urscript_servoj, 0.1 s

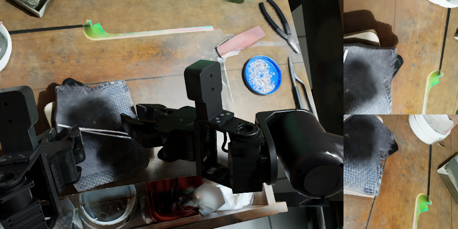R joints -12 -40 66 -121 -74 21 -42, 300 28 58, 49 51 -71, 39 -85 -35, 31. L joints -25 71 -86 -131 92 -6 41, 284 148 58, 51 -33 -80, -7 -93 35, 30. Camera 178 178 730, 17 -30 -94, -18 -95 27
servoj([-0.2161, -0.7006, 1.1561, -2.1094, -1.2907, 0.3701, -0.7391]) # right
rq_move(183) # right
servoj([-0.4318, 1.2370, -1.5025, -2.2919, 1.6077, -0.0975, 0.7166]) # left
rq_move(183) # left

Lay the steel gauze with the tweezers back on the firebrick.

servoj([-0.2136, -0.7072, 1.1568, -2.1124, -1.2885, 0.3672, -0.7388]) # right
rq_move(186) # right
servoj([-0.4259, 1.2462, -1.5052, -2.2931, 1.5940, -0.1083, 0.7097]) # left
rq_move(186) # left
